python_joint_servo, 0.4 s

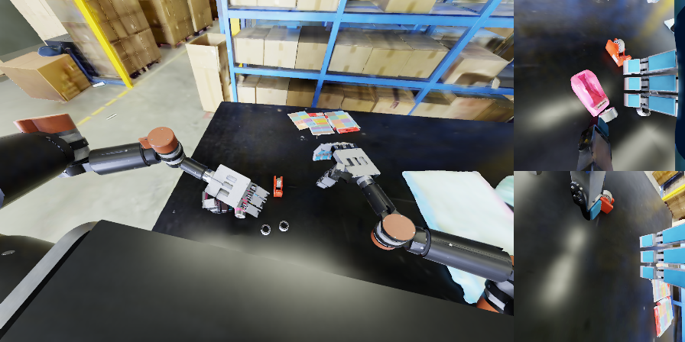R joints 147 -71 -4 88 -44 -54 -67, 573 -152 121, 5 18 -98, -98 19 -1, 99, tips -100 -46 146, -136 -163 144, -109 -182 141, -80 -198 138. L joints -152 -63 -11 89 38 44 104, 397 144 68, 35 1 -94, 23 -97 8, 49, tips -101 61 138, -104 123 139, -78 141 138, -48 150 131. Torso joints 469. Base. Head 12 52. Camera 129 13 650, 61 14 -78, 21 -98 -1
right.servo_j([2.559, -1.240, -0.063, 1.543, -0.765, -0.937, -1.177])
right.gripper.move(0.099)
right.move_thumb(-0.100, -0.046, 0.146)
right.move_index(-0.136, -0.163, 0.144)
right.move_middle(-0.109, -0.182, 0.141)
right.move_ring(-0.080, -0.198, 0.138)
left.servo_j([-2.661, -1.106, -0.191, 1.546, 0.672, 0.761, 1.807])
left.gripper.move(0.049)
left.move_thumb(-0.101, 0.061, 0.138)
left.move_index(-0.104, 0.123, 0.139)
left.move_middle(-0.078, 0.141, 0.138)
left.move_ring(-0.048, 0.150, 0.131)
torso.move(0.469)
base.move(0.000, 0.000, 0.000)
head.move(0.202, 0.902)

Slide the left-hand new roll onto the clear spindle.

right.gripper.move(0.101)
right.move_thumb(-0.100, -0.047, 0.146)
right.move_index(-0.135, -0.163, 0.144)
right.move_middle(-0.108, -0.181, 0.141)
left.servo_j([-2.649, -1.140, -0.187, 1.527, 0.739, 0.842, 1.909])
left.gripper.move(0.051)
left.move_thumb(-0.100, 0.062, 0.138)
left.move_index(-0.104, 0.123, 0.138)
left.move_middle(-0.078, 0.140, 0.137)
